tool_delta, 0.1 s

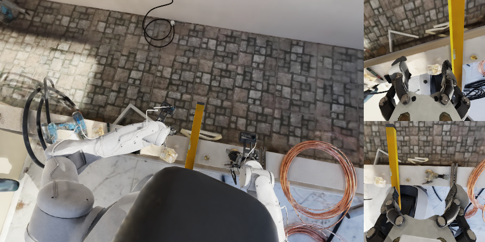R 265 980 110, 4 87 50, 99 4 -14, 120. L -77 1062 244, 15 94 31, 91 -1 -42, 82. Camera 1214, 0 97 25, 100 0 0

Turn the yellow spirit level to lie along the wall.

R499501500499500500500 L500500500500500500503
